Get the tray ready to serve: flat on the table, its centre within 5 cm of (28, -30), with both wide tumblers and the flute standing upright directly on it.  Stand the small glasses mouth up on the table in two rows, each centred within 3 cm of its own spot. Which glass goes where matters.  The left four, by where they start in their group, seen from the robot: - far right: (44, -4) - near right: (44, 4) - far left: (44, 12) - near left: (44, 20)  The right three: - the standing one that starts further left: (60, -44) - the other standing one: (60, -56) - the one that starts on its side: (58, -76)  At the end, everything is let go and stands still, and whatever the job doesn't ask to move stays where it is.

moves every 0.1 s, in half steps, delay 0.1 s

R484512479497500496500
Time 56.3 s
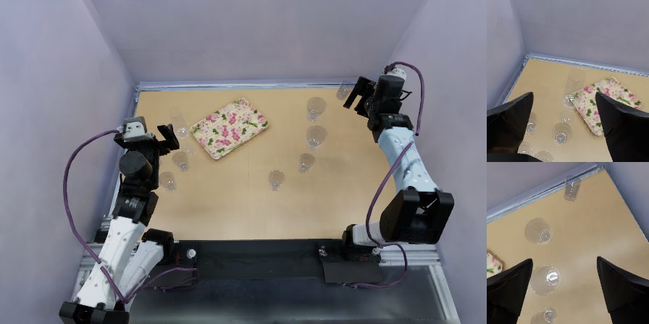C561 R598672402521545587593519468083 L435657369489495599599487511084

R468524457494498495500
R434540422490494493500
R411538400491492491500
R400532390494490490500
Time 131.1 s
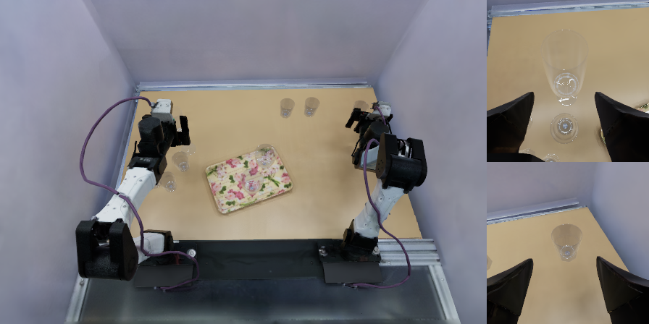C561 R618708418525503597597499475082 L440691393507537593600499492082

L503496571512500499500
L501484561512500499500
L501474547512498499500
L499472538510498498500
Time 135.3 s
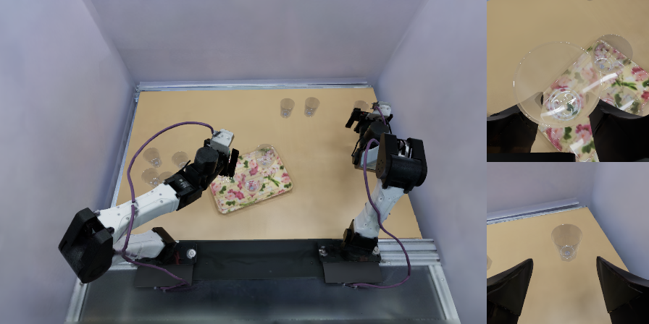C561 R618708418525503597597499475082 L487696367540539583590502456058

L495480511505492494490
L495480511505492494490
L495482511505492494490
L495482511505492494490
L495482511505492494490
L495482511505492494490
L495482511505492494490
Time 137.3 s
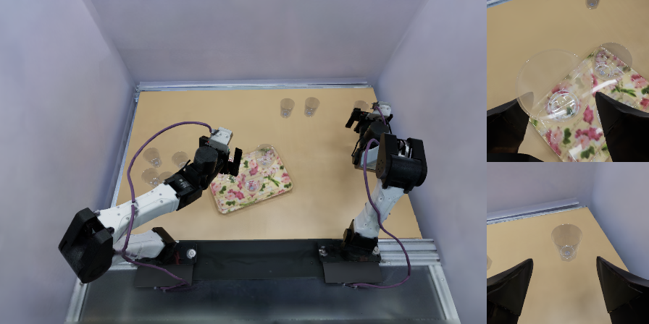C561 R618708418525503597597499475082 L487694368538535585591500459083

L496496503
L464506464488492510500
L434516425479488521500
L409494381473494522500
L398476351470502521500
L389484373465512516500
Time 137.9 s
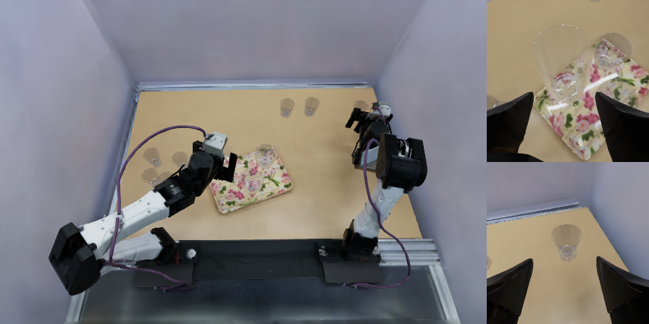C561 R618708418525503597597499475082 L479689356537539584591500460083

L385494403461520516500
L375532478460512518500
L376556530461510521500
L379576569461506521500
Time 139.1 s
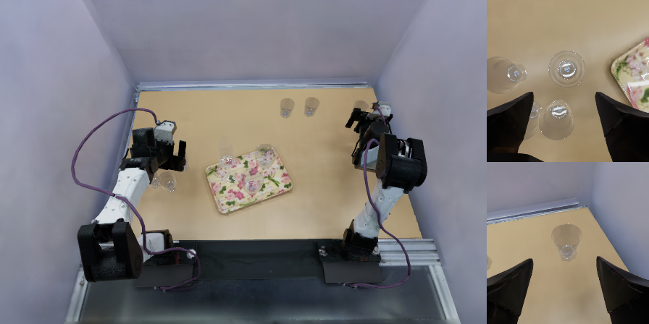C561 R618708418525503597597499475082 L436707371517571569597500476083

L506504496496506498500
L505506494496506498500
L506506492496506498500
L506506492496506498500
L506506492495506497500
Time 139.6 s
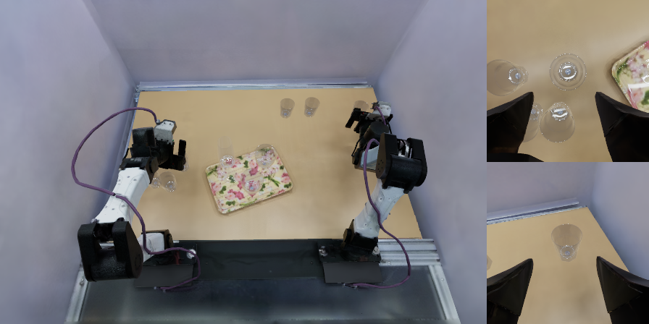C561 R618708418525503597597499475082 L436707372517570569597500476083

L506506492495506497500
L506506492495506497500
L506506492494506499500
L506506492495506497500
L506506492495506497500
L506506492495506497500
L506506492495506497500
L506506492495506497500
L506506492496506498500
L504504491496504500500
L502504492
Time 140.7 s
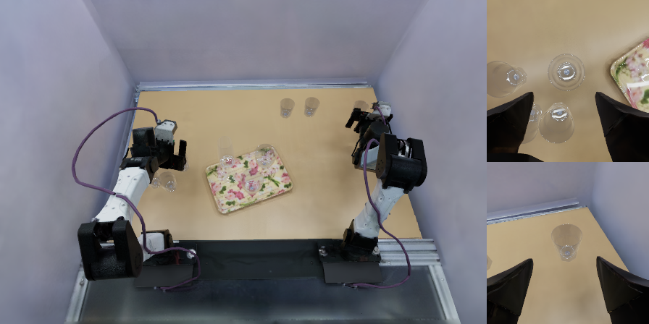C561 R618708418525503597597499475082 L436707372519570569597500474083

L502504492
L502504492
L502504492
L502504492
L502504492
L502504492
L501502494
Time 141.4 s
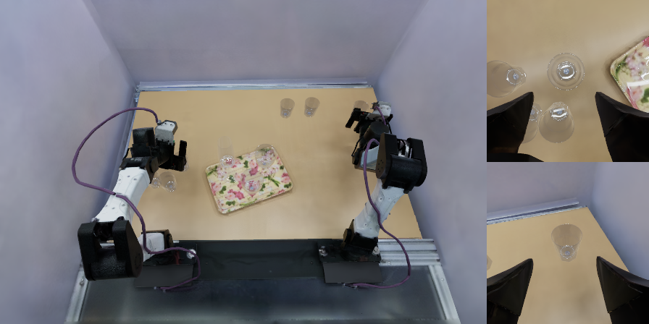C561 R618708418525503597597499475082 L436708371519571568597499474083

hold
hold
hold
L499514529509496500500
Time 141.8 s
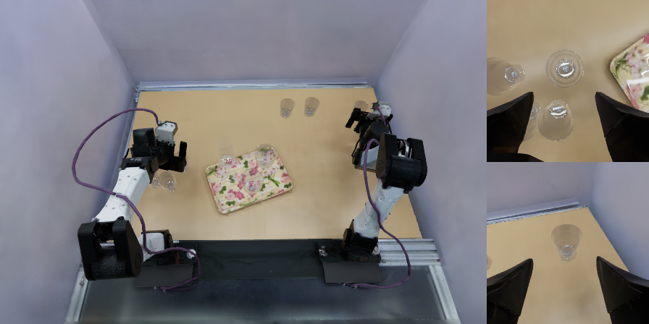C561 R618708418525503597597499475082 L436709371519572567597499474083

L499530555515492501500
L503560566513492500500
L506582563509492500500
L507576548504492500500
L505560538506494501500
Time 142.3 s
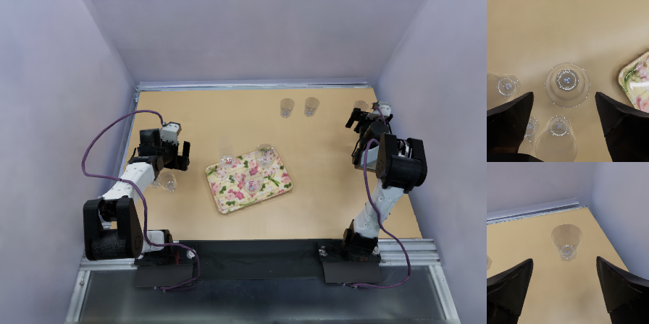C561 R618708418525503597597499475082 L438721377519573566597498474083

L502538528506494501500
L502530519504494502500
L501520512504494502460
L499512506504494502460
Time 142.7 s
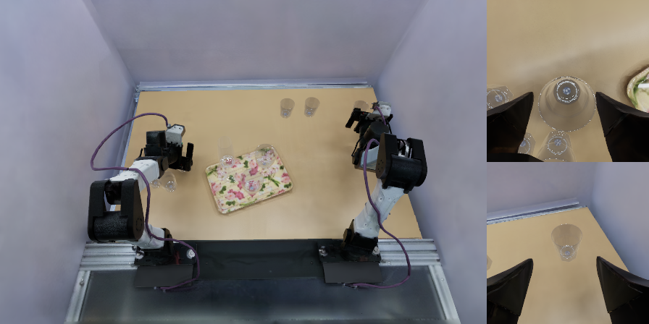C561 R618708418525503597597499475082 L438726380519573565596498474074

L497506505504494500460
L496504503504492500460
L496504503504492500460
L496504503504494500460
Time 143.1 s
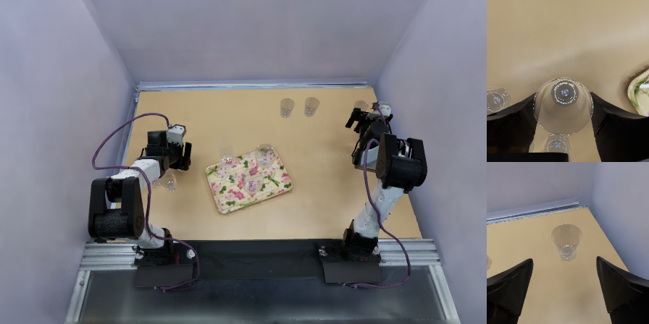C561 R618708418525503597597499475082 L439726380519573565596499474062

L497476496497494501490
L499448488491494500490
L511428537495496502490
L520408590504498502490
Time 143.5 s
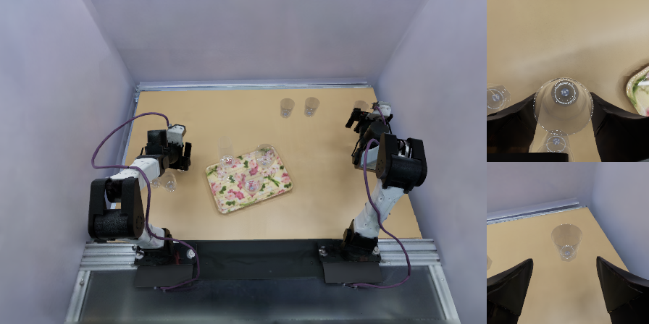C561 R618708418525503597597499475082 L439723380519576562596497474062

L532430643511502501490
L536472661509502500490
L528526623504500500490
L521548588507498499490
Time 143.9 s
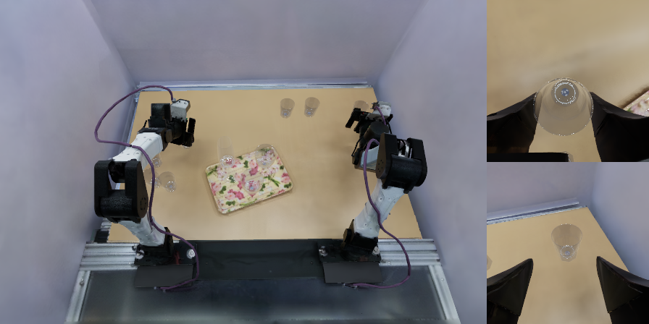C561 R618708418525503597597499475082 L444716403522573565595499469062

L509546545509496500490
L503534530512494499490
L501522521512496499490
L503526508507498499490
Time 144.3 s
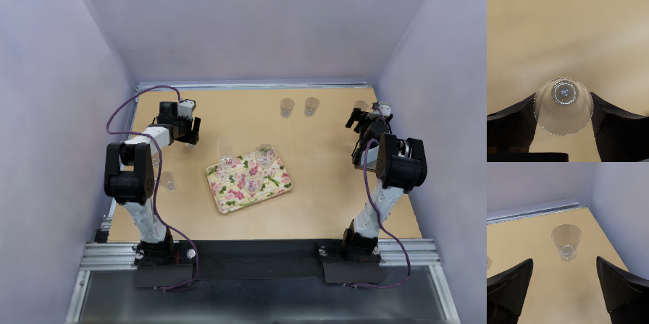C561 R618708418525503597597499475082 L445724407522573565595499469062

L503520504
L502514505
L502506505
L502502505505498498490
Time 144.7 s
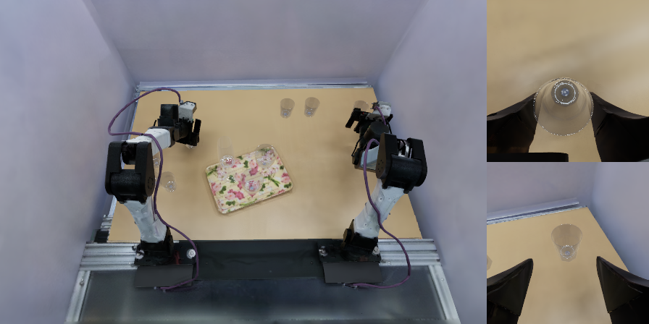C561 R618708418525503597597499475082 L445726407522573564595499469062

L502504505
L503504504
L503504504
L503504504
L503504504
L503504504
L501504503
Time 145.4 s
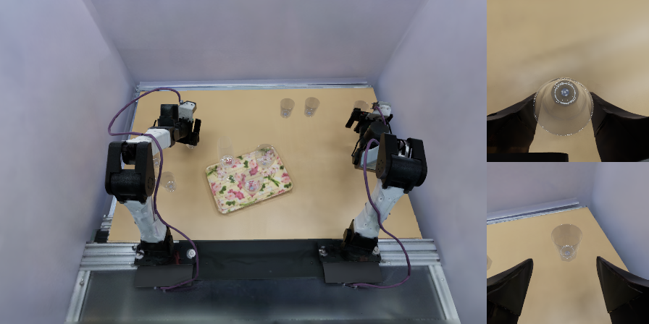C561 R618708418525503597597499475082 L445726407522573565595499469062

L501504503
hold
hold
hold
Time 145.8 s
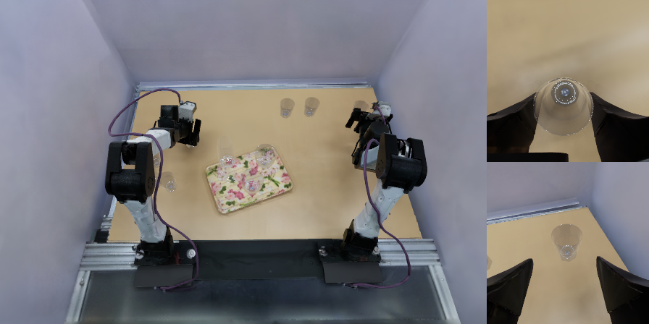C561 R618708418525503597597499475082 L445726407522572566595499469062

hold
hold
hold
hold
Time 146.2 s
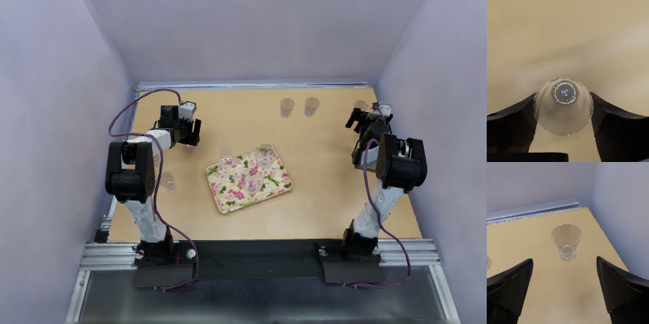C561 R618708418525503597597499475082 L445726407522572566595499469062

hold
hold
L500500500500500500523
L500500500500500500523
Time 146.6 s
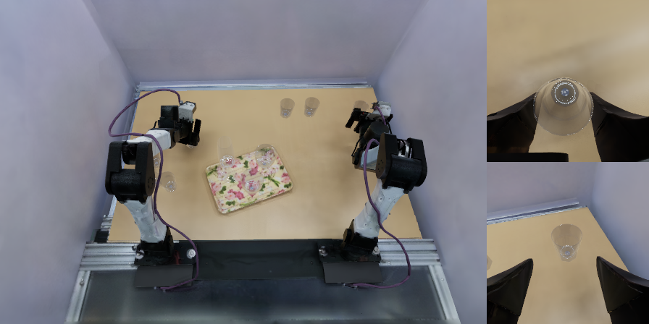C561 R618708418525503597597499475082 L446726407522572566595499469062

L500500500500500500522
hold
hold
hold
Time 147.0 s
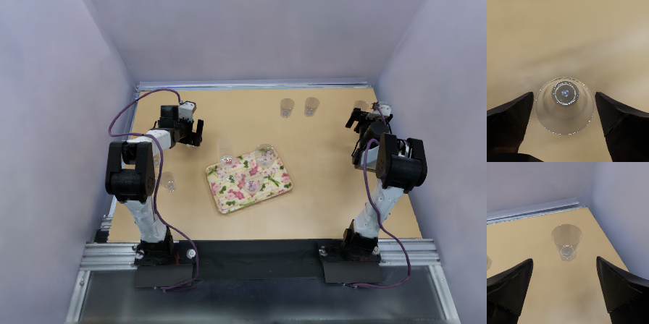C561 R618708418525503597597499475082 L446726407522571566595499469083

hold
L490486462490496502500
L477470426483492503500
L459436390482488500500
L440394374488484501500
L420376378498478499500
L406388380500474496500
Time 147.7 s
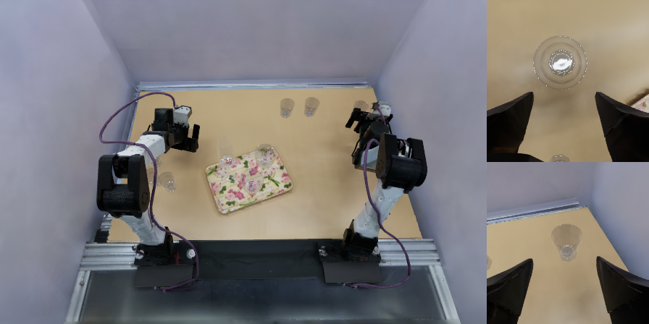C561 R618708418525503597597499475082 L440714393519574565597497475083

L386428383499470497500
L374460389498468499500
L375488418501468503500
L384500447506470505500
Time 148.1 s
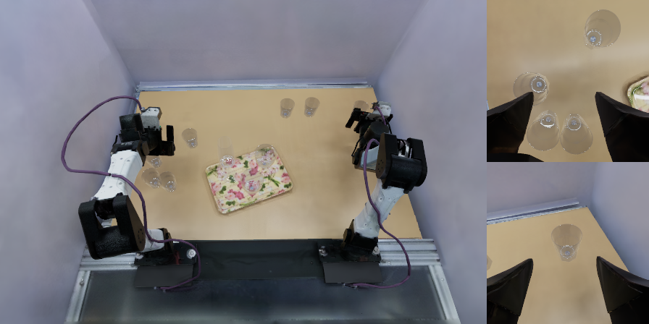C561 R618708418525503597597499475082 L419704379505570571600497496083

L426522474500482504500
L457538492496490503500
L484524505
L490516506
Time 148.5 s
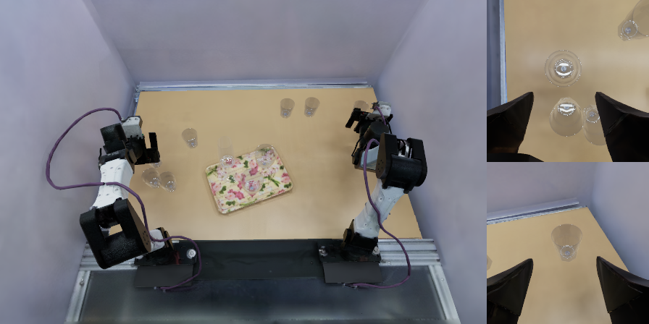C561 R618708418525503597597499475082 L411709375498572569600497505083

L494500504
L492492503
L493494501
L493494501
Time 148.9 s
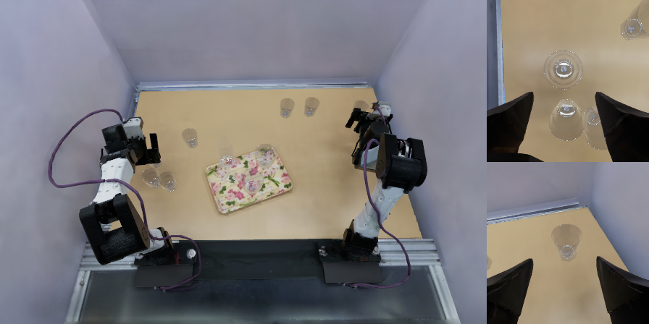C561 R618708418525503597597499475082 L411710375498572569600497505083

L495494502
L495494502
L496494500
L494494499
L494494499
L494494499
L496494500
L496494500
L496494500
L496494500
L496494500
L496494500
L496496500
L496496500
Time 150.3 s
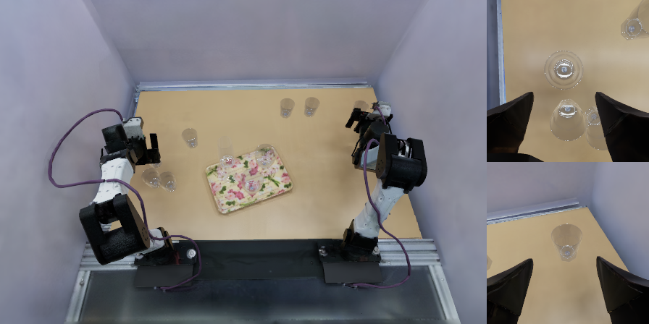C561 R618708418525503597597499475082 L410710376498572569600498504083

L496496500
L496496500
L496496498
L496496498
L496496498
L488512523507494504500
L480528548513488506500
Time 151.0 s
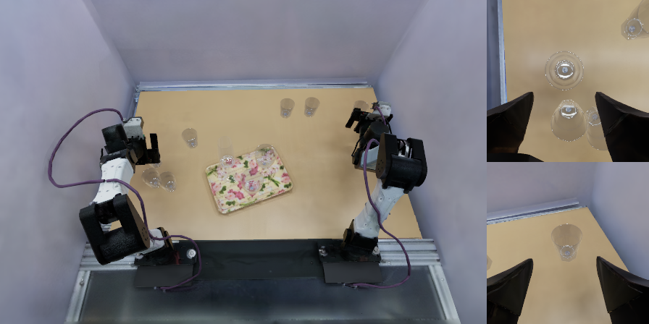C561 R618708418525503597597499475082 L410709376498571570600499504083

L482556558511488505500
L486580560504490502500
L496576545501494498500
L500560536501496498500
